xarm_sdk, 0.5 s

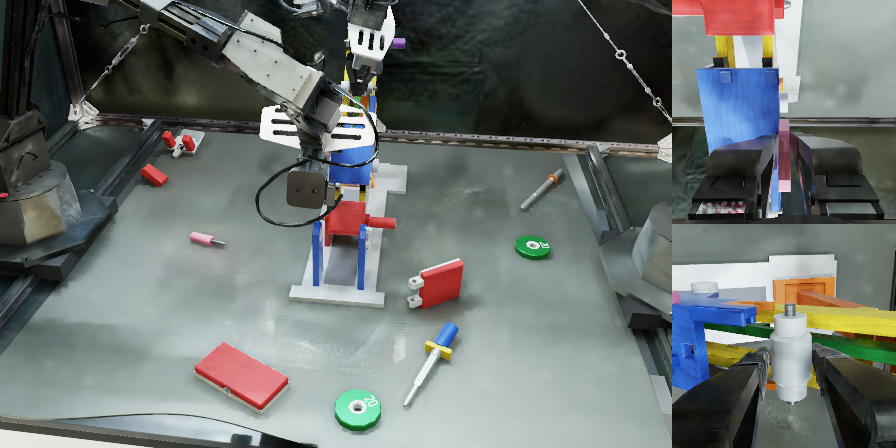R 182 -1 213, 25 26 -93, 97 1 26, 22. L 90 32 156, 72 0 -69, 0 100 0, 8. Camera -745 -87 587, 82 11 -56, 13 -99 0
right.set_servo_cartesian([181.9, -0.9, 213.0, 164.5, -14.7, 94.4])
right.set_gripper_position(283)
left.set_servo_cartesian([89.8, 32.4, 156.2, -179.7, 46.2, -179.9])
left.set_gripper_position(97)

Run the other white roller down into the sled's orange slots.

right.set_servo_cartesian([181.5, -0.7, 203.2, 164.5, -14.7, 94.4])
right.set_gripper_position(0)
left.set_servo_cartesian([89.9, 32.3, 156.3, -179.8, 46.2, -179.9])
left.set_gripper_position(0)
